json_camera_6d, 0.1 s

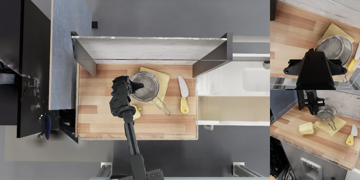R -16 3 995, 14 5 99, 95 -28 -12, 5. Camera 1051, 0 -5 -100
{"arm": {"position": [-0.016, 0.003, 0.995], "rotation": [-0.268, -0.960, 0.082, 0.953, -0.277, -0.123], "gripper": 0.005}}

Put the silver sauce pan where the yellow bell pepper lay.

{"arm": {"position": [-0.028, 0.008, 0.989], "rotation": [-0.439, -0.896, 0.060, 0.888, -0.444, -0.120], "gripper": 0.000}}
